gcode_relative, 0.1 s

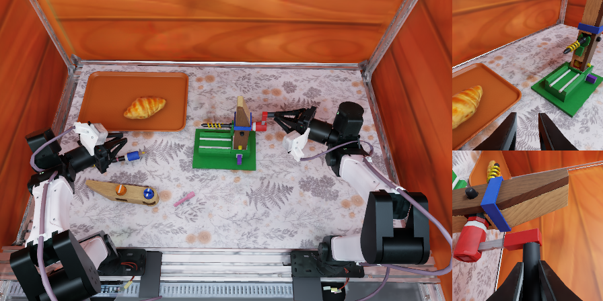R 355 -159 231, 48 87 -15, 22 5 97, 14. L 288 269 211, 65 -72 -25, -74 -67 0, 16. Camera -146 5 957, 48 -2 -88, 0 -100 3

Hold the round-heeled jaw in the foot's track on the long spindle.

T1 G91 G1 X0.1 Y-0.5 Z-2.2 A0.0 B0.0 C0.0 S0.0
T2 G91 G1 X0.0 Y0.0 Z0.0 A0.0 B0.0 C0.0 S16.1
